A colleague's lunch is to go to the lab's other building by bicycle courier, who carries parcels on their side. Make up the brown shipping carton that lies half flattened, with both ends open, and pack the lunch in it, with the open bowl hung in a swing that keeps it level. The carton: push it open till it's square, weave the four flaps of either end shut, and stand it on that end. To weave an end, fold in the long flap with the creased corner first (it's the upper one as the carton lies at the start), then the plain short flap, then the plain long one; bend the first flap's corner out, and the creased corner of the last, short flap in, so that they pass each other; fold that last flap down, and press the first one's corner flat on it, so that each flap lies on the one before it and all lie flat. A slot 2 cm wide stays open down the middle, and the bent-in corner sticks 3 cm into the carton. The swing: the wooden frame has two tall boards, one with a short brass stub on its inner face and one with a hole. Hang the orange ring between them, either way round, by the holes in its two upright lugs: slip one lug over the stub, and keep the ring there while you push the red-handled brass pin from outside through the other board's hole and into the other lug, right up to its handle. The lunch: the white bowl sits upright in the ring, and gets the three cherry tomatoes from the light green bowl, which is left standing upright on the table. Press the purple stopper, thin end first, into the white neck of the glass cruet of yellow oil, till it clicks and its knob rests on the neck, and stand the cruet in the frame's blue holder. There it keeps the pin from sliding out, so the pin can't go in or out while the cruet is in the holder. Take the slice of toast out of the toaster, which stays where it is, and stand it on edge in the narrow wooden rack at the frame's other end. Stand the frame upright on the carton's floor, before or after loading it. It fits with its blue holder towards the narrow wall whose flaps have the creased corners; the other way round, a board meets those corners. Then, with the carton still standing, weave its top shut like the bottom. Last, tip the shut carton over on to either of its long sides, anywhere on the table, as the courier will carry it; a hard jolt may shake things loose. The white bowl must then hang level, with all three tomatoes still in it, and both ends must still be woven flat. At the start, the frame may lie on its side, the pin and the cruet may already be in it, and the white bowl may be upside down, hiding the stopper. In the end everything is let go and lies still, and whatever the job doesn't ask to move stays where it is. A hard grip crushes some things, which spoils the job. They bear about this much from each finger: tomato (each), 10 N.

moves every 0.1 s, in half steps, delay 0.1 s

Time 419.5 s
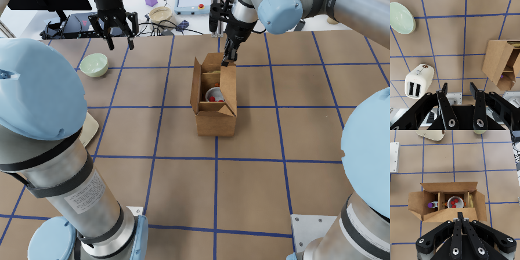C560 R515635391474597503508500600000 L434616392498595469600500492062

R492506548
R492506548
R493506548
R493504548
